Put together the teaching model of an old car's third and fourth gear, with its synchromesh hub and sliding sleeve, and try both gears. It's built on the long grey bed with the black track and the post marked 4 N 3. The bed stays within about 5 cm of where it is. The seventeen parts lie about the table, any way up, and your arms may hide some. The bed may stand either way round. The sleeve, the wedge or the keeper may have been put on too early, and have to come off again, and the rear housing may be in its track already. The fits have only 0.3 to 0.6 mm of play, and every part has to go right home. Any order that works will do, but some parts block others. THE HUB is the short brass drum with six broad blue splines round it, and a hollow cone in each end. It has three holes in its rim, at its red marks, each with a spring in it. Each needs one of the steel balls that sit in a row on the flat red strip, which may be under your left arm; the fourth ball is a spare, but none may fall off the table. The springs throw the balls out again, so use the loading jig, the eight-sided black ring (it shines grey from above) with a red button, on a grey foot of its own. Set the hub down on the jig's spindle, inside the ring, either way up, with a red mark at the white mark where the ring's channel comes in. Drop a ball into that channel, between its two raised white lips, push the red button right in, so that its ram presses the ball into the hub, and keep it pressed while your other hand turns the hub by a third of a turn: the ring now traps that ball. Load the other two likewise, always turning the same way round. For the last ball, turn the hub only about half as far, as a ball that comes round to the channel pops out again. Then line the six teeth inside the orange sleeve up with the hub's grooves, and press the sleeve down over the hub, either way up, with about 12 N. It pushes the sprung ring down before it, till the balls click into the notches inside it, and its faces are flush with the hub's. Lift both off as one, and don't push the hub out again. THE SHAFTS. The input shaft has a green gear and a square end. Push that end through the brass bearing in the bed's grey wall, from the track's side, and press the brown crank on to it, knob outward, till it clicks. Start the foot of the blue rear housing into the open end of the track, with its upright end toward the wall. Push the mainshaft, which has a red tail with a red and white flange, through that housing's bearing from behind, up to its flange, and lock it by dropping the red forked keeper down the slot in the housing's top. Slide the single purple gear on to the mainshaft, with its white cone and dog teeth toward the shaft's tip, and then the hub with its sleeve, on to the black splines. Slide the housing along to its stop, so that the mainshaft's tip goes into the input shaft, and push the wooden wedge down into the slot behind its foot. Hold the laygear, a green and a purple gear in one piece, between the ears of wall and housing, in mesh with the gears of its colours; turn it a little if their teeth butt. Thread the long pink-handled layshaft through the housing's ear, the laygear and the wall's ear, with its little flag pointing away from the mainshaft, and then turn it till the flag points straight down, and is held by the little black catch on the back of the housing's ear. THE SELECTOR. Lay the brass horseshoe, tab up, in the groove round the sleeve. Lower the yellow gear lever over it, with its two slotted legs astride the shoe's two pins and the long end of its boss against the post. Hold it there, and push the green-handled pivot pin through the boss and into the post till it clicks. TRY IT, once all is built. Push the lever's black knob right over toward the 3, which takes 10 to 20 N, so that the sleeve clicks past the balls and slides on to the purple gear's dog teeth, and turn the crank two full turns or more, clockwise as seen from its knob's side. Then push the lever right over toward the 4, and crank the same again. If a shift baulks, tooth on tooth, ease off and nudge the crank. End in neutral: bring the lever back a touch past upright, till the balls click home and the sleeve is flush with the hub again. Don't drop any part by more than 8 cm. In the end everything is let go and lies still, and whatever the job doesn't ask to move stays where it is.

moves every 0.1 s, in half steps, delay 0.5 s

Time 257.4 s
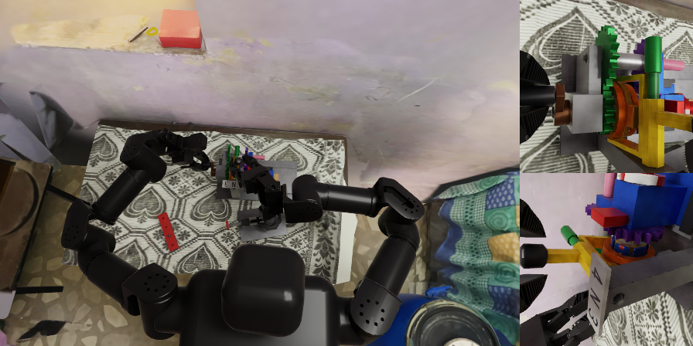C572 R484758348453556569413484454038e596721292 L454783350547588497495499400021e387729275

L498524474
L498530484
L500536490
L500538500
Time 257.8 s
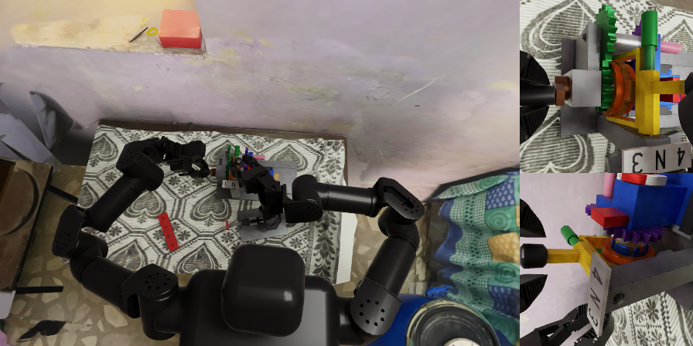C572 R484758348453556569413484454038e596721292 L454783343547588497495499400021e384727271

L500540506
L500536518
L500532525
L499522531
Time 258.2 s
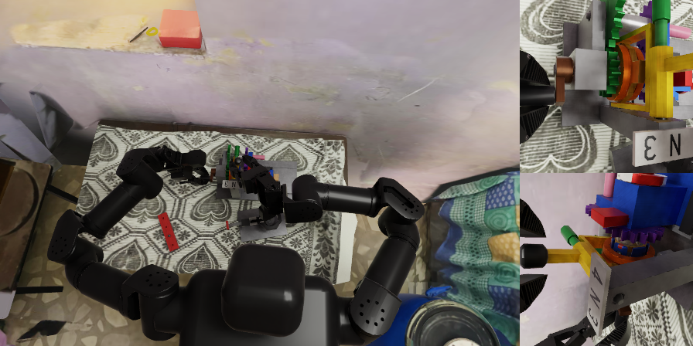C572 R484758348453556569413484454038e596721292 L453789339547588497496499400021e383728268

L501516537
L500504541
L500496541
L501486539
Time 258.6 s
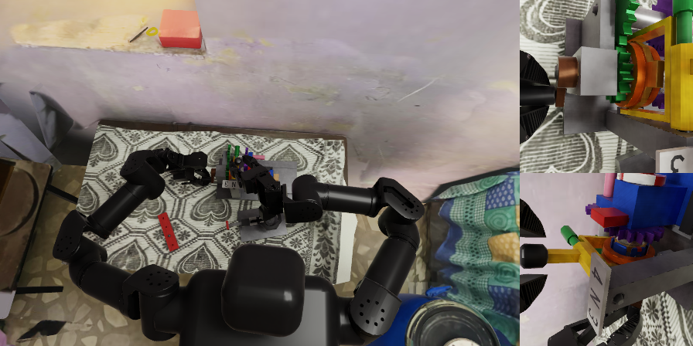C572 R484758348453556569413484454038e596721292 L454796342547588497496499400021e385731269

L501476539
L499466531
L500458525
L499456511
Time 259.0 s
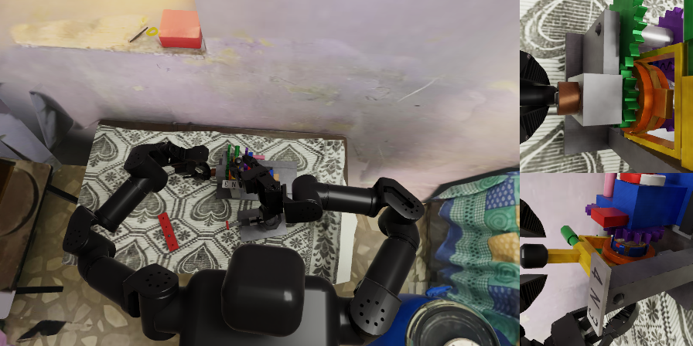C572 R484758348453556569413484454038e596721292 L454797348547588496495498400021e388733273

L500454500
L499460488
L499466480
L499480486
